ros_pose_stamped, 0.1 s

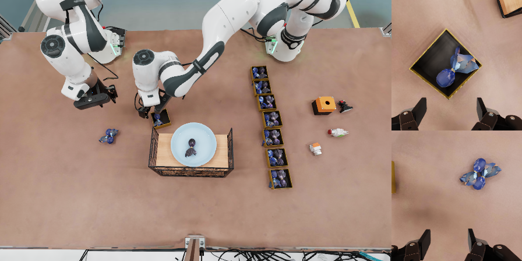R 396 -386 152, 0 0 -100, 32 -95 0, 57. L 399 -210 65, 10 -16 -98, 88 -45 16, 75. Camera 825 29 934, -35 -2 -94, 0 100 -2
right_pose: {position: {x: 0.3960, y: -0.3861, z: 0.1517}, orientation: {x: -0.987, y: -0.163, z: 0.000, w: 0.002}}
right_gripper: {position: 0.0571}
left_pose: {position: {x: 0.3990, y: -0.2104, z: 0.0650}, orientation: {x: 0.852, y: 0.514, z: 0.000, w: 0.096}}
left_gripper: {position: 0.0754}

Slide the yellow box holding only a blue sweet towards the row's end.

right_pose: {position: {x: 0.3961, y: -0.3861, z: 0.1515}, orientation: {x: -0.987, y: -0.163, z: 0.000, w: 0.002}}
right_gripper: {position: 0.0569}
left_pose: {position: {x: 0.3981, y: -0.2125, z: 0.0405}, orientation: {x: 0.850, y: 0.518, z: -0.003, w: 0.094}}
left_gripper: {position: 0.0751}
